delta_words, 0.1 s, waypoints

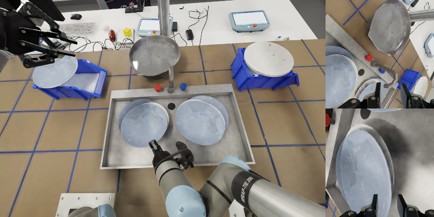R -64 569 82, -32 77 55, 41 64 -65, 31. L -259 231 288, 50 75 44, 49 -66 56, 30. Camera 687, -5 91 41, 100 6 0

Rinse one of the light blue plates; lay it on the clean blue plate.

R left 7 down 16 away 12 tipright 1 close 1 L right 0 tipaway 0 open 1
